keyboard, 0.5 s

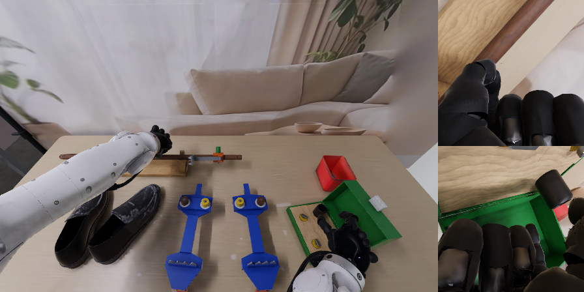R 334 553 223, -9 41 91, -99 0 -11, 43, tips -22 -123 204, -1 -179 209, -4 -124 120, -5 -129 104, 21 -117 96. L -224 537 474, 0 100 0, 0 0 100, 0, tips 2 157 194, 11 152 181, -4 128 108, 4 136 94, 15 128 80. Camera 622, -1 72 70, 100 1 0

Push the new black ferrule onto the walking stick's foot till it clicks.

R> a3 f9 w20 j1 z3
